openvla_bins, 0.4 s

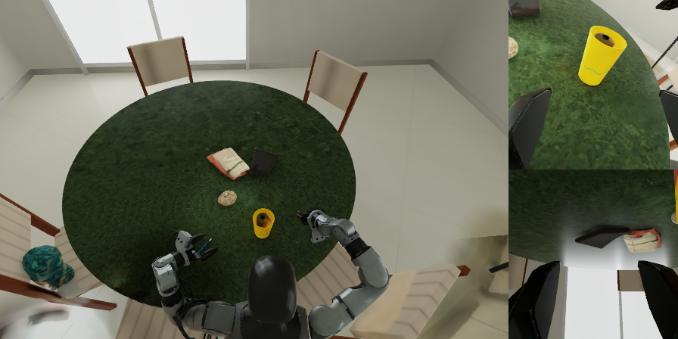R 195 160 927, -20 -10 98, -97 18 -18, 56. L -161 261 870, 77 -31 56, 64 33 -69, 82. Camera 1030, 2 -63 -78

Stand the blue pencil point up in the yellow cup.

128 128 128 128 128 128 172 162 125 154 101 146 161 255
